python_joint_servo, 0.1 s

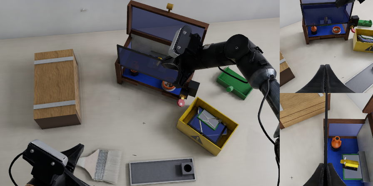R joints 10 110 -89 48 52 -75, 451 -98 213, 36 66 -66, 88 -48 -1, 4. L joints -35 45 -35 -1 25 2, 214 141 279, 71 -52 -47, -60 -80 -3, 0. Camera 4 33 950, 44 -6 -89, -13 -99 0
right.servo_j([0.167, 1.926, -1.548, 0.842, 0.907, -1.313])
right.gripper.move(0.004)
left.servo_j([-0.607, 0.779, -0.612, -0.026, 0.441, 0.031])
left.gripper.move(0.000)

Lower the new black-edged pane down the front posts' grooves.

right.servo_j([0.178, 1.937, -1.520, 0.855, 0.880, -1.343])
right.gripper.move(0.000)
